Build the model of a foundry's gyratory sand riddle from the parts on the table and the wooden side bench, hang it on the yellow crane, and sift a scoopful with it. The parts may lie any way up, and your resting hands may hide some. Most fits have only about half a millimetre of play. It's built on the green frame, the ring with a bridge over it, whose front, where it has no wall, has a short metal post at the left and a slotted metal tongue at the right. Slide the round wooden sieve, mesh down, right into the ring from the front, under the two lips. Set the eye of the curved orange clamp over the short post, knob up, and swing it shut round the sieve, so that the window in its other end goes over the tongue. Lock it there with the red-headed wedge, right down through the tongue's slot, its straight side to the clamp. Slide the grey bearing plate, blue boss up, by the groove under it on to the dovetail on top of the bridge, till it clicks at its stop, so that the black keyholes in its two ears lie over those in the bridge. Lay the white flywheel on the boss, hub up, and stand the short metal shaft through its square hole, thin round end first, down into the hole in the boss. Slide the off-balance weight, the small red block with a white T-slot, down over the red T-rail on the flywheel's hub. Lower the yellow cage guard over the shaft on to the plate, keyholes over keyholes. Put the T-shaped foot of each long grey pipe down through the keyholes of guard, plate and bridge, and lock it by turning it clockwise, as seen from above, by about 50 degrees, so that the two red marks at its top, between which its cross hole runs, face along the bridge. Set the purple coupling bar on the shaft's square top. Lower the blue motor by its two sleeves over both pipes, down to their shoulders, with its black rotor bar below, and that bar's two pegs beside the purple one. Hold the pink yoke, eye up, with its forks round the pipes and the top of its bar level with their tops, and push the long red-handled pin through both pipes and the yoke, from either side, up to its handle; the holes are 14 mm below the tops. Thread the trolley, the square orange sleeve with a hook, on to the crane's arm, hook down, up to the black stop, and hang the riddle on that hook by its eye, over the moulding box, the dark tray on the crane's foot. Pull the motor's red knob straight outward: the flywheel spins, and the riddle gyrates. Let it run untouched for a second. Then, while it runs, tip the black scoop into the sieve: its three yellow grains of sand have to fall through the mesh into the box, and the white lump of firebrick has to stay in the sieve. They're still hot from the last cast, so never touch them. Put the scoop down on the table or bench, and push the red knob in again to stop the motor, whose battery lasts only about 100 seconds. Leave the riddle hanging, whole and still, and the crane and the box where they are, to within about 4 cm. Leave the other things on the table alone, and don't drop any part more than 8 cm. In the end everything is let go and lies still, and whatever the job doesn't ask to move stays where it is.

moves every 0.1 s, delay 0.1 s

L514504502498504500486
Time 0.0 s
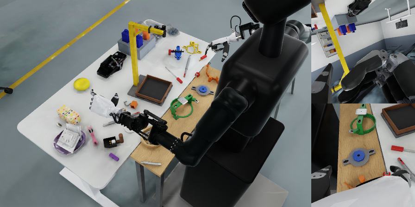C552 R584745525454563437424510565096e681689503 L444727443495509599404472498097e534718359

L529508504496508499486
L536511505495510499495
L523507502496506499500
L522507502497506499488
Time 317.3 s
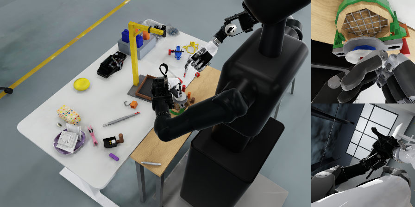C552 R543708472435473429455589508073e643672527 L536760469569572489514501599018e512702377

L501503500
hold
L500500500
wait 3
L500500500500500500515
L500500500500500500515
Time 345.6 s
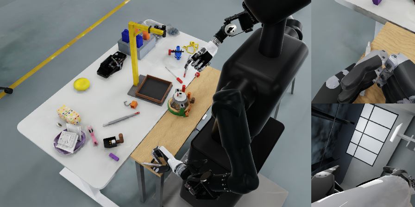C552 R543708472435473429455589508074e643672527 L500785380437577492499509600024e574705329

hold
L500500500500501500473
L500500500500501500473
L499500500499500500492
L499499500499500500493
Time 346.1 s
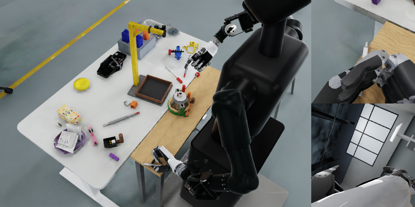C552 R543708472435473429455589508074e643672527 L500785380437577493499509600012e574705329

L500499500500500500493
L500490499
L500481499
L500476500
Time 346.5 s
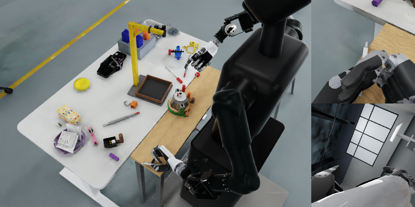C552 R543708472435473429455589508074e643672527 L500782380437577493499509600012e575703328

L500475499
L500484499
L500495499
hold
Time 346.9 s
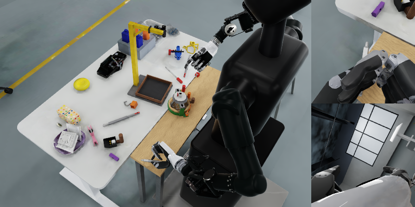C552 R543708472435473429455589508074e644672527 L500775380437577493499508600012e577699325

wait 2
R503501505501501499500
R506502510502501498500
R507503513502502498500
R507502514502502498500
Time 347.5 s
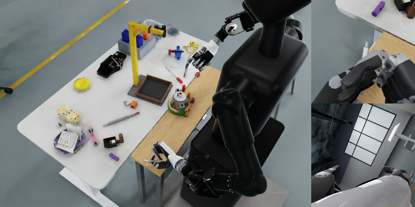C552 R544708474433475430457590509074e645671527 L500775380437577493499509600012e577699325

R507503514502502498500
R507503514502502498500
R507504514502501497500
R507504513502501497500
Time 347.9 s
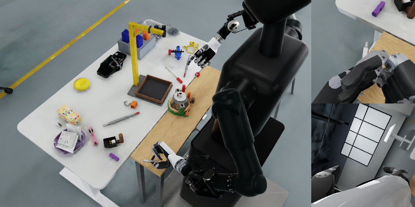C552 R547709479431479430459591513075e649668527 L500775380437577493499509600011e577699325

R507503513502502498500
R507503514502502498500
R508503514502502498500
R508504514503502498500
